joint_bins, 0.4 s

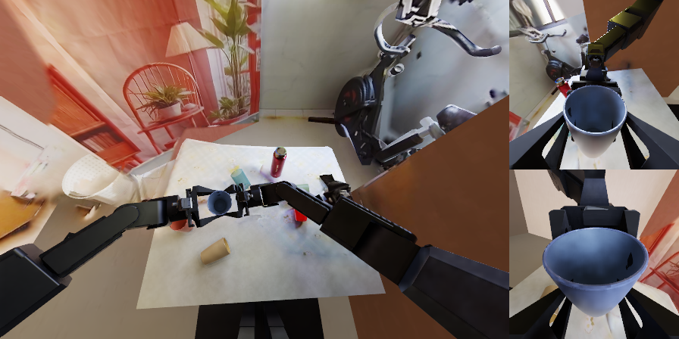R joints -21 11 57 -73 10 45 -28, 379 138 251, -17 98 -9, 95 18 24, 58. L joints -1 -49 -37 102 8 -35 19, 370 127 291, 24 -94 -24, -96 -19 -22, 66. Torso joints 64. Base. Camera 217 24 760, 50 0 -87, 0 -100 0

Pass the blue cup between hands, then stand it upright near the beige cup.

128 128 128 128 128 128 128 46 128 128 128 128 128 128 128 63 128 128 128 128
